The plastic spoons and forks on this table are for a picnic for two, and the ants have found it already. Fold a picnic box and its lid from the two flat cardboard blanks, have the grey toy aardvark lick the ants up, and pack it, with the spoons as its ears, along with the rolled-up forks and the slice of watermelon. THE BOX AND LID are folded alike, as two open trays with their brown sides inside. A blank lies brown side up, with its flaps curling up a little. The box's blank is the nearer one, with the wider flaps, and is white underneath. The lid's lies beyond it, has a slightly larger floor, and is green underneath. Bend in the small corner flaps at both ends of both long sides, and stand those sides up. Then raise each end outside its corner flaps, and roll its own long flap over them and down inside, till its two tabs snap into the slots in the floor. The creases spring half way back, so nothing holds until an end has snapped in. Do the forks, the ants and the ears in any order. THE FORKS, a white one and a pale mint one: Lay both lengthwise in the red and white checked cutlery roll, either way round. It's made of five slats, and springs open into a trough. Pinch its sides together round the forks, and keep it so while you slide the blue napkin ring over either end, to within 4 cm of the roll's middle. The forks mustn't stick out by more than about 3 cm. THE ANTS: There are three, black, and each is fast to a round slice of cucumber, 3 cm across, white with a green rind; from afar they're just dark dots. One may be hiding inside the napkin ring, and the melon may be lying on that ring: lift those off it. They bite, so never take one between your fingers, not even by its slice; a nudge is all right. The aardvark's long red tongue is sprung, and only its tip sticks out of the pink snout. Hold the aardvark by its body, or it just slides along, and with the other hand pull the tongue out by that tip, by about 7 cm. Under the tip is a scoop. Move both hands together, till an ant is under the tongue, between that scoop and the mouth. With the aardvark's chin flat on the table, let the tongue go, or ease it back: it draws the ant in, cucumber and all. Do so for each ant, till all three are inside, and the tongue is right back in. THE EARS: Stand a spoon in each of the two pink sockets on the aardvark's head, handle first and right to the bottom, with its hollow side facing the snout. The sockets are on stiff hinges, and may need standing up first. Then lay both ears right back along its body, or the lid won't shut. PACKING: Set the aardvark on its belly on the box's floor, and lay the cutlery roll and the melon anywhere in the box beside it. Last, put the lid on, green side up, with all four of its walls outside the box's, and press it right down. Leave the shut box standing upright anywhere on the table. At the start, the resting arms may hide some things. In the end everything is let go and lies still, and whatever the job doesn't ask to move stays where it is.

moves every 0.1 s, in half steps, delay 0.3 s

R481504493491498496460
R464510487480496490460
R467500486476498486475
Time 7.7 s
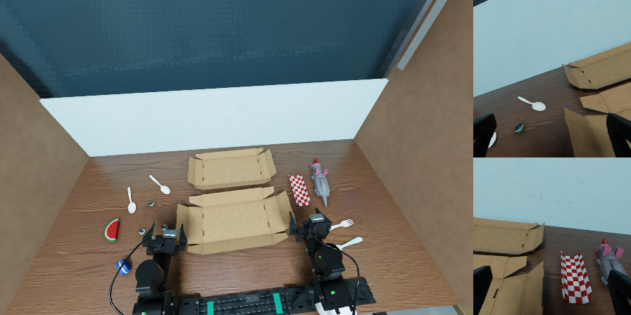C551 R557675323494504600599491506093 L434677312494508600594534503092

R487474489479506483494
R499468493480510481500
R496470494478508480500
R493472496479506479500
R490470497480506481500
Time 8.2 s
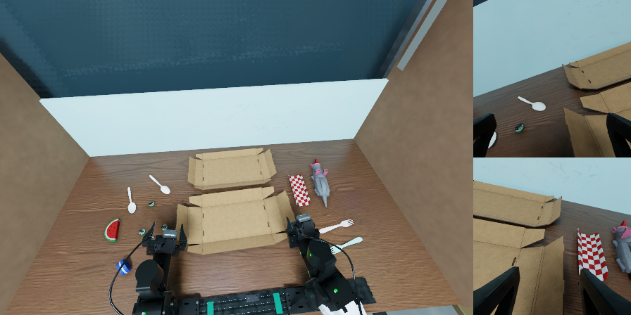C551 R549682320488526596597482517048 L434677312494508600594534503092

R489472499482506482500
R487472498482506482500
R485474499483506480500
R484472501485504481500
R483472503487504480500
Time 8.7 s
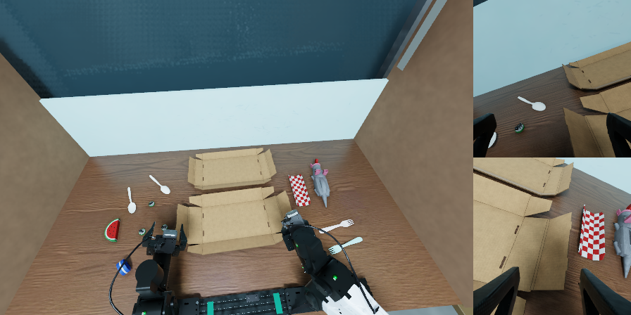C551 R546684317495552585590466526048 L434677312494508600594534503092

R480474504487504480500
R477474502488504479500
R476476504488504479500
R475474505491504478500
R475476505491504478500
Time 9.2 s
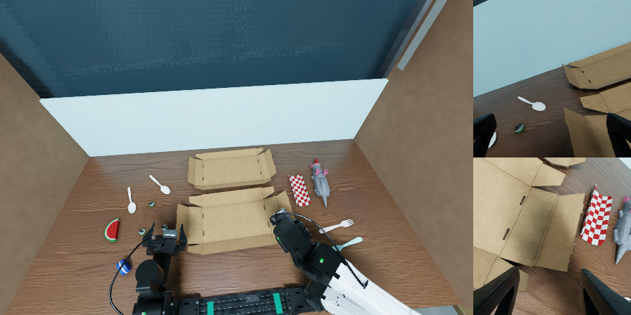C551 R543686314505567574581454536048 L434677312494508600594534503092

R473478505492504476500
R471478505494502477500
R468480506496502476500
R468482506496502476500
R468484506497502474500
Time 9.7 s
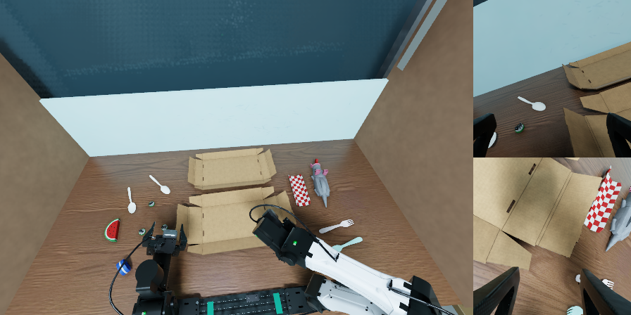C551 R539688312524576560565441549048 L434677312494508600594534503092

R467484508500500473500
R465486507502498474500
R463488506502496474500
R458494499506482487500
R453500495511466501500
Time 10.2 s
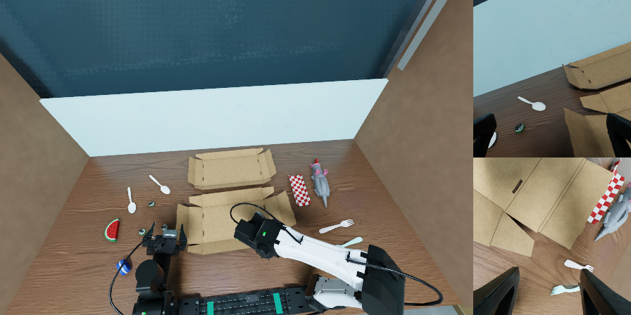C551 R535689310540575553548434557048 L434677312494508600594534503092

R449502490511456505500
R455506487509450500500
R453506488508446497500
R453508486507446495500
R453506486505444494500
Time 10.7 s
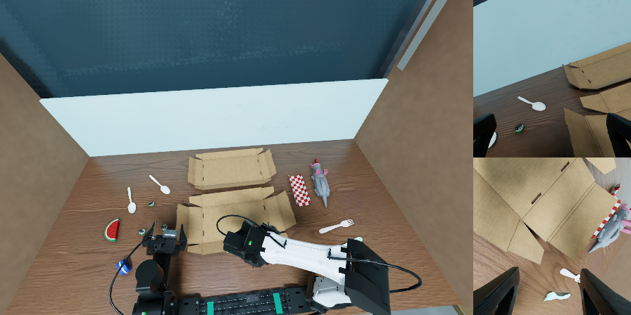C551 R527691308534572560533431564048 L434677312494508600594534503092

R452508485505444494500
R452508485505444494500
R453512481504442493500
R461522483503456490500
R470528483501468489500
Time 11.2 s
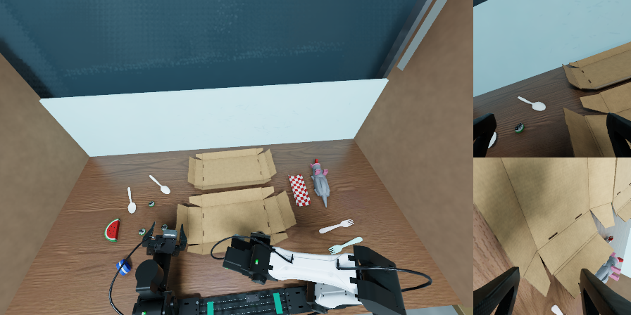C551 R515696304507571570509430571048 L434677312494508600594534503092

R476532486501480489500
R482532487500486491500
R483528489499490493500
R485522490499492497500
R487520491499492497500
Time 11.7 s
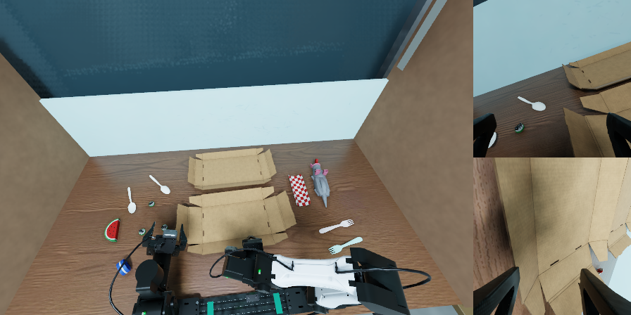C551 R508701302496571571491429570048 L434677312494508600594534503092

R490514493
R494508495
R496506496
R490496497500498504500
R487488500501500507500
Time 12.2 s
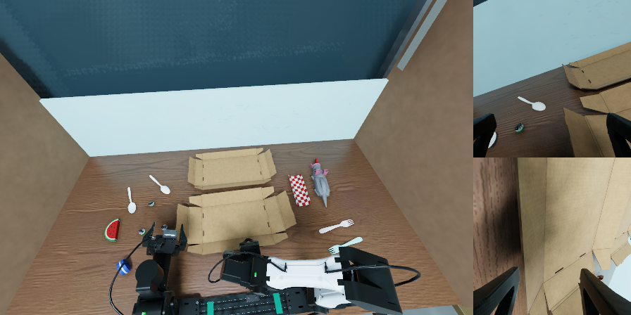C551 R507704301495571570487430570048 L434677312494508600594534503092

R487488500501500507500
R487488500501500507500
R487488500501500507500
R487488500501500507500
R487488500501500507500
R487488500501500507500
R487488500501500507500
R489490499502500505500
R494494499
R497496501
hold
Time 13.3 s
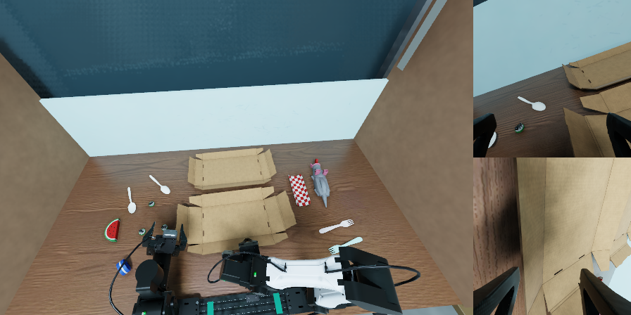C551 R506703301494571570487430570048 L434677312494508600594534503092

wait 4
R504528500
R508558497499502497500
R523574494499502488500
R538594499497504479500
R532592512497504483500
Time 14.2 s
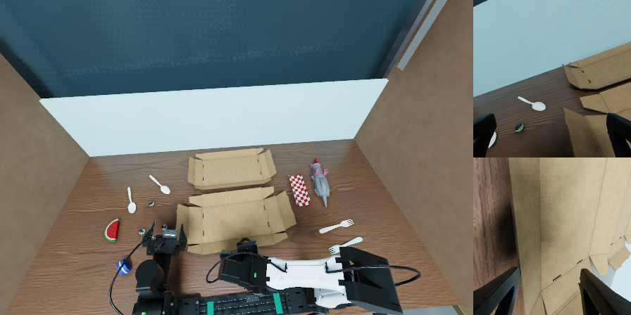C551 R503703301489570571492428569048 L434677312494508600594534503092

R530572539497504483500
R535556560496502480500
R534540544497498479500
R536540513494492477500
R533540496493492479500
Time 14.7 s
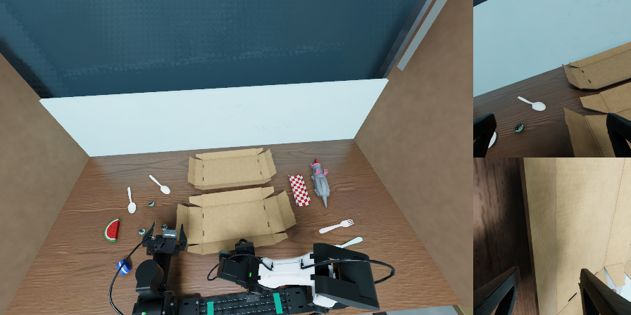C551 R501713305490569572496428569048 L434677312494508600594534503092

R531538495494496481500
R532538498494498481460
R532540498493498483460
R531538500495498484473 L513504491485496495460
R530538499495498484493 L529508481470492492460
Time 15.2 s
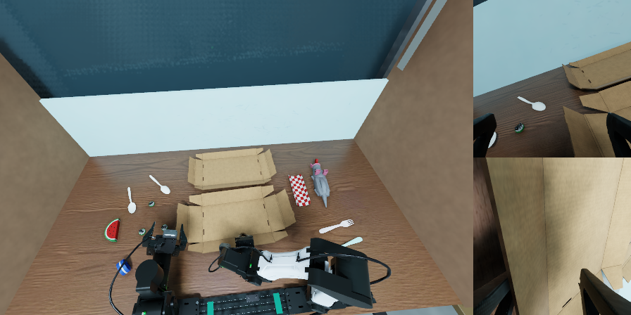C551 R502715310491569572493428569027 L434677312494508600594534503092

R521522499495500491500 L531494473466486488460
R507504499496500498500 L513474473471472486460
R507504499 L502478474471464486460
R507504499 L501482476472460484478
R516492495482496496499 L504480478474460480500
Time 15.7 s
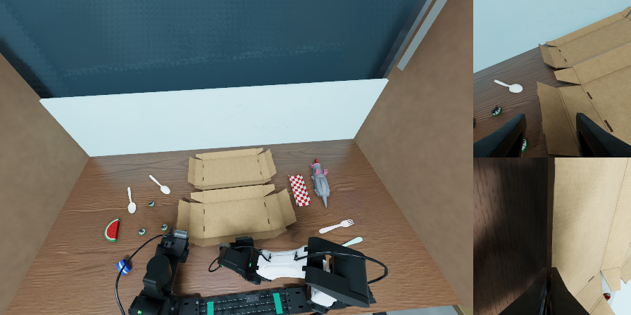C551 R501715311492569572492427568002 L444683308500530595594532489033

R523480489470492494499 L512478481477460475500
R525476490461486494499 L521478486478462473500
R521482488458482495499 L529482486477464471500
R526496484455476491499 L537488485475466470500
R527506478452472489499 L542492483473470469500
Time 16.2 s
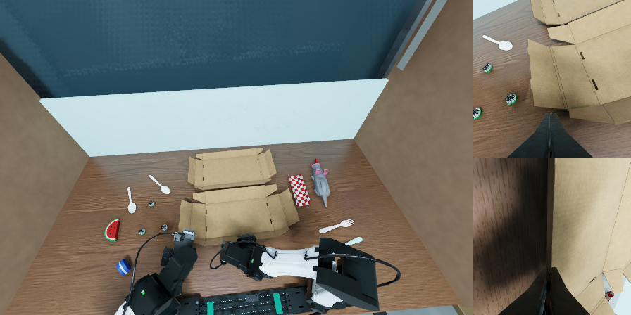C551 R504712310493575566491434574002 L448687301489559580595529492000

R529520472449468486499 L548498479471472468500
R531530469448466483499 L554502477467476468500
R529528468446464482499 L556504477464478469500
R525522468445464484499 L557506475462478468500
R520522472447466485499 L556508472461480470500
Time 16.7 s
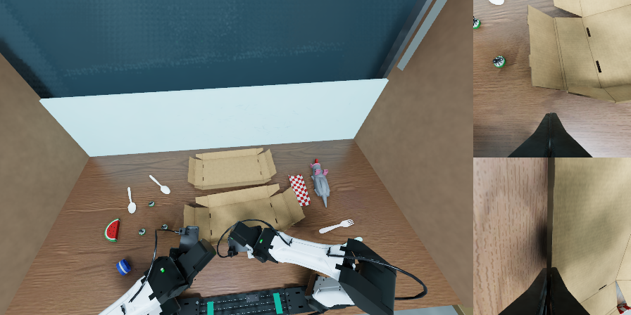C551 R511709310493590544483456588002 L454688296483578561598519503000

R518522473447468485499 L557510470461480472500
R518530469459472489499 L549518473469484478500
R516536468471476495499 L538522477478486482500
R519536467478480496499 L530520479484490488500
R527538464479486492499 L526518484489492490500
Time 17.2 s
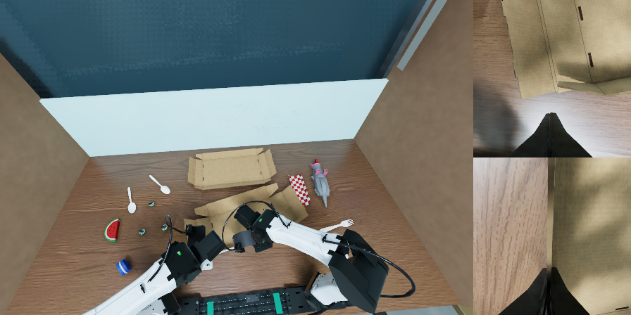C551 R516710308499599514467486593002 L463693289489593534599507511000

R529542463482488491499 L521518486492494494500
R531542464483490489499 L515520487493496496500
R529540468483492489499 L508520488494496499500
R529536469485492490499 L504516493496496500500
R527534469485492490499 L502510496
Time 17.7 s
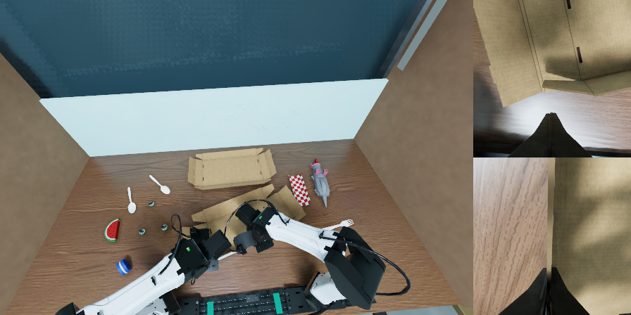C551 R516711307497599511461489591002 L467696287493596526599503515000

R522526473487492491499 L504500500499498497500
R517518475489492495499 L505494503502498496500
R519520476489492495499 L504494504
R519520476487492494499 L504494504
R519520476487492494499 L504494504
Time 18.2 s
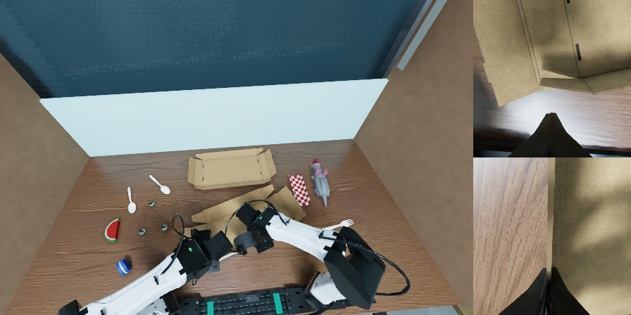C551 R516711307497599510461489591002 L468697286494597524599502516000

R518520478489494495499 L504494504
R519520476489494495499 L504494504
R519520476488494492499 L505494503
R519520476487494494499 L505494503
R520520478489494495499 L504494504
R518520478489494495499 L504494504
R519520476488494492499 L504494504
R519520476490494493499 L504494504
R520520478489494495499 L504494504
R520520478487494494499 L504494504
R520520478487494494499 L504494504
R519520476490494493499 L505494503
R519520476489494495499 L505494503
R519520476489494495499 L504494504
R520520478488494492499 L503496504
R519520476490494493499 L504496504
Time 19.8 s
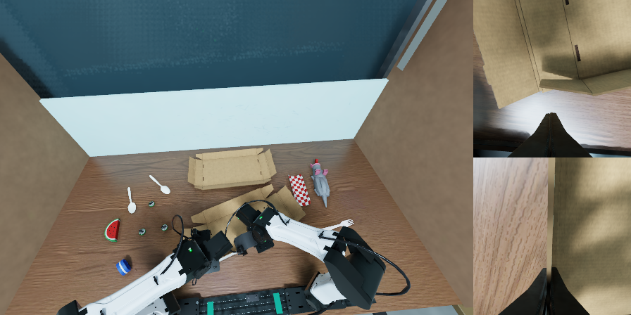C551 R516711307496599510460489591002 L468697286494597524599502517000

R520520478489494495499 L504496504
R520520478487494494499 L504496504
R520520478488494492499 L504496502
R519520476489494495499 L505496503
R518520478489494495499 L503496504
R518520478490494493499 L503496504
R533536465482496487499 L504518487487500498500
R550552453476496481499 L504542469471502499500
R547552454478496482499 L503562466461504498500
R545550455478496482499 L497574465454504497500
R543546459480494481499 L495582473462506497500
R545546460480494481499 L495586478470508497500
R545546460480494481499 L505554507481510497500
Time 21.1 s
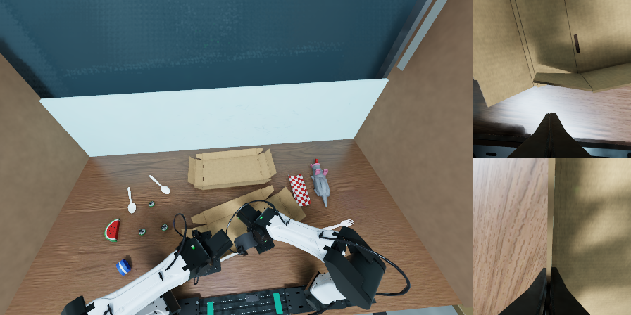C551 R516712306496600509460490591002 L469702284496599514598502518000

R543546459480494481499 L513522533490508497500
R543546459480494481499 L514502536497506496500
R545546460480494481499 L523492549501506494500
R544546461480496481499 L520494554502506496500
R545546460480494481499 L517496546
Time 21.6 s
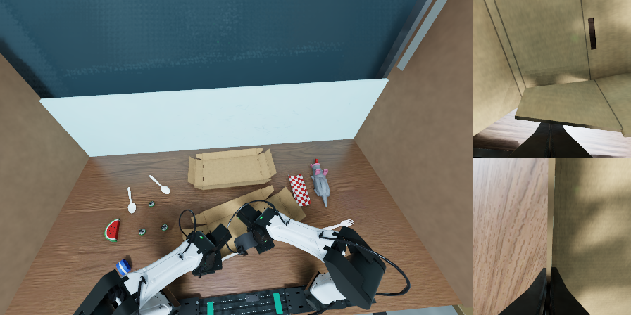C551 R516712306496600509460490591002 L469713285498600499599503517000

R543546459480494481499 L506498541501506498500
R543546459480494481499 L500498540
R543546459480494481499 L499498542
R545546460480496481499 L502496532
R545546460480496481499 L502496528
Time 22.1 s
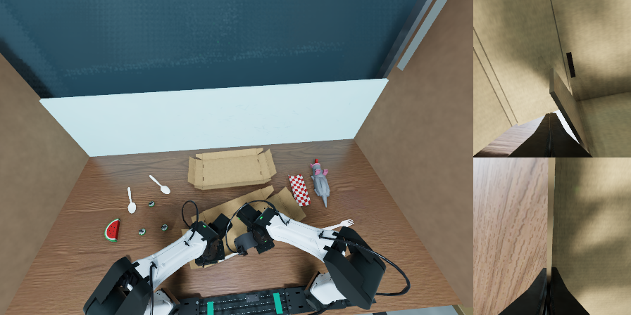C551 R516712306496600509460490591002 L471713293499600499599501517000

R545546460480496481499 L502498528
R545546460480494481499 L502498528
R543546459480494481499 L502498528
R543546459480494481499 L502498528
R545546460480494481499 L500498527
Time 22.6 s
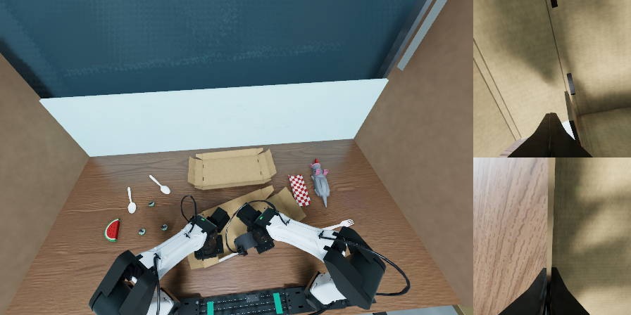C551 R516712306496600509460490591002 L470713297499600499599501516000

R545546460480496481499 L503498521
R545546460480496481499 L504498515
R543546459480494481499 L505498513
R543546459480494481499 L505498513
R545546460480494481499 L505498513
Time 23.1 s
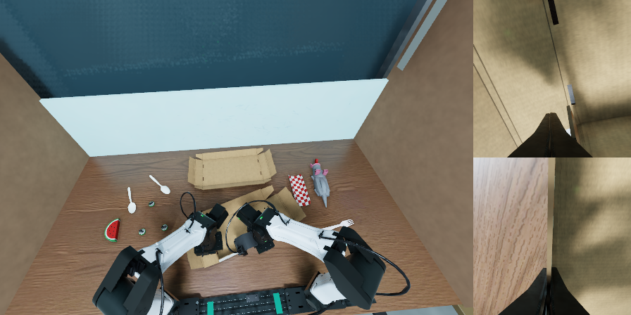C551 R516712306496600509460490591002 L470713299499600499599501516000

R544546461480496481499 L505498512
R545546460480496481499 L505498512
R543546459480494481499 L505500509
R543546459480494481499 L505500509
R545546460480494481499 L503500508
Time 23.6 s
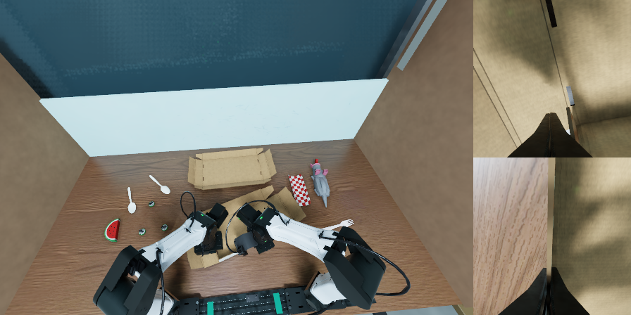C551 R516712306496600509460490591002 L470713300499600499599501515000

R545546460480496481499 L503500508
R545546460480496481499 L503500508
R543546459480494481499 L504500506
R543546459480494481499 L504498506
R545546460480494481499 L504500506
R545546460480496481499 L504500506
R545546460480496481499 L504498506
R543546459480494481499 L504498506
R543546459480494481499 L504498506
R545546460480496481499 L504498506
R544546461480496481499 L504500506
R545546460480496481499 L502500505
R543546459480494481499
R543546459480494481499
R544546461480496481499
R545546460480496481499
R545546460480496481499
R543546459480494481499
R543546459480494481499
R545546460480496481499
R544546461480496481499 L495470497500504500500
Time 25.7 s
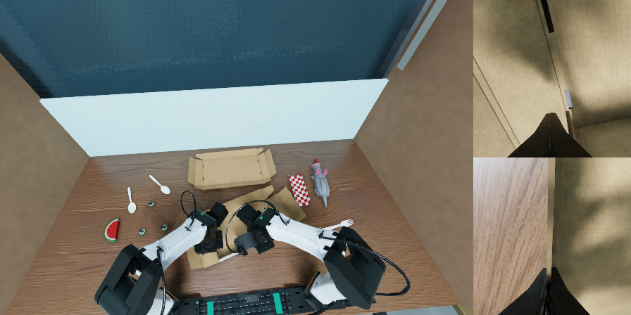C551 R516712306496600509460490591002 L470713301499600499599501514000

R545546460480496481499 L489442495498506499500
R543546459480494481499 L489428495501508498500
R543546459480494481499 L485434517504522491500
R545546460480496481499 L479448534502536487500
R544546461480496481499 L469470549497548487500
R545546460480496481499 L468488556495556488500
R543546459480494481499 L469504554492560489500
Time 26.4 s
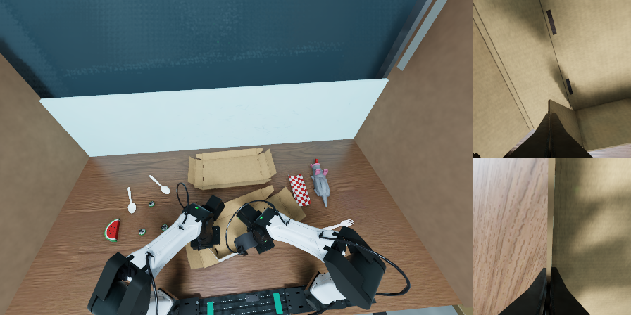C551 R516712306496600509460490591002 L467702304502600500600498508000

R543546459480494481499 L470506552492562489500
R543546459480494481499 L471502555493562488500
R545546460480496481499 L472502557493562488500
R545546460480496481499 L472502557491562487500
R545546460480496481499 L474504556491562487500
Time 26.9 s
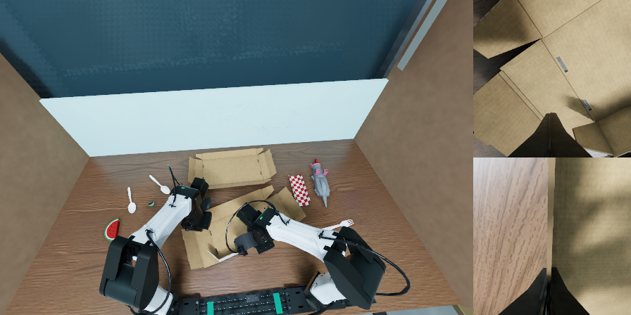C551 R516712306496600509460490591002 L459701319508600495597491479000

R545546460480494481499 L473504558491560487500
R543546459480494481499 L473504558491560487500
R543546459480494481499 L472506557490560488500
R543546459480494481499 L472508557490560488500
R545546460480496481499 L477536547492552489500
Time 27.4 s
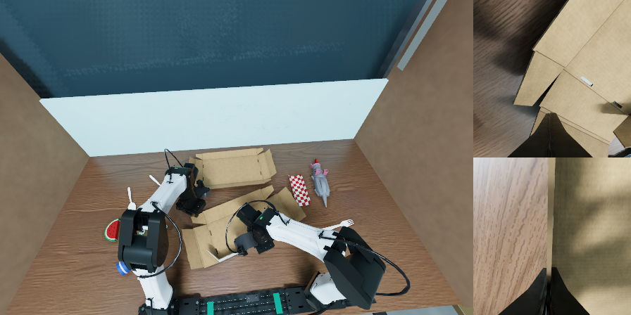C551 R516712306496600509460490591002 L452701333511598485584483448000

R544546461480496481499 L482562536495546493500
R545546460480496481499 L489554513496532496500
R543546459480494481499 L494560495495520497500
R543546459480494481499 L495564482494510499500
R545546460480496481499 L495586464486506502500
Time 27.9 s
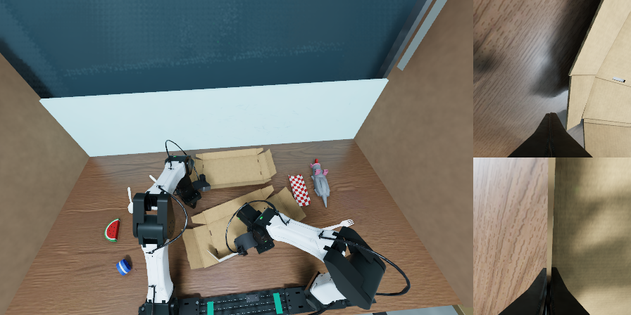C551 R516712306496600509460490591002 L448707342512597477566475429000

R545546460480496481499 L494580453481502502500
R545546460480496481499 L508544439487502503500
R545546460480494481499 L522504428495504502500
R545546460480494481499 L531474419
R543546459480494481499 L535466417
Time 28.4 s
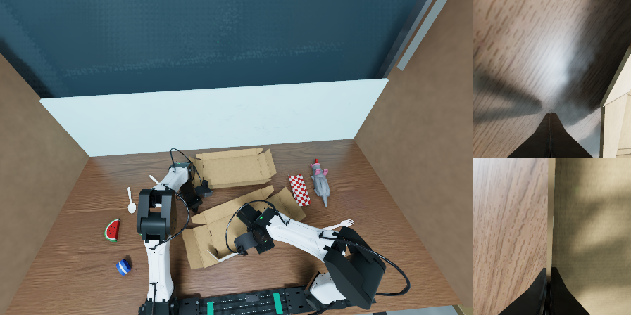C551 R516712306496600509460490591002 L447720343512597477561475425000

R543546459480494481499 L540464419
R543546459480496481499 L548472408
R544546461480496481499 L560484405492498498500
R545546460480496481499 L571494410492498498500
R544546461480496481499 L569496427492496498500
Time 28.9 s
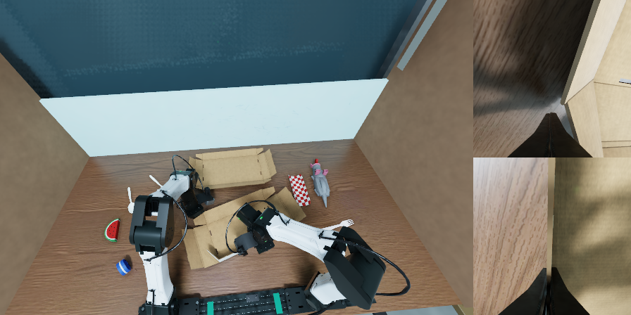C551 R516712306496600509460490591002 L451716332510597479560477423000

R543546459480494481499 L565494445495494497500
R543546459480494481499 L541494462496492498500
R543546459480494481499 L522496469496492498500
R544546461480496481499 L505466471495492497500
R544546461480496481499 L499436470495494497500
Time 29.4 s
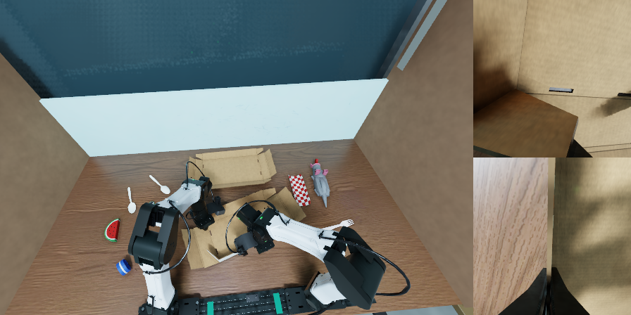C551 R516712306496600509460490591002 L463715321509597477558476422000

R545546460480496481499 L496418476497496496500
R543546459480494481499 L495416502516504486540
R543546459480494481499 L487426509527510478540
R543546459480496481499 L469446505528516471540
R544546461480496481499 L459464497527522469540
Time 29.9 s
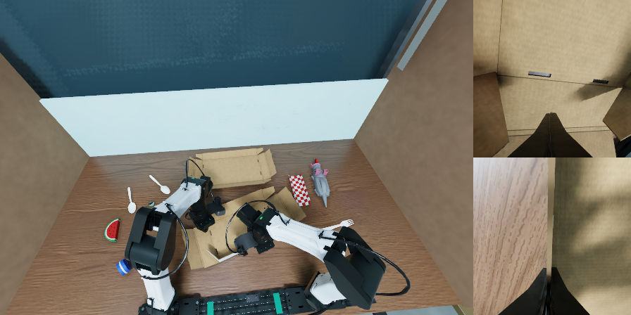C551 R516712306496600509460490591002 L463706318510596475560475424017

R544546461480496481499 L450488489520526468540
R545546460480496481499 L450498484519530467524
R543546459480494481499 L453506481513532464508
R543546459480494481499 L460512478511532461500
R545546460480496481499 L460502491516534459500
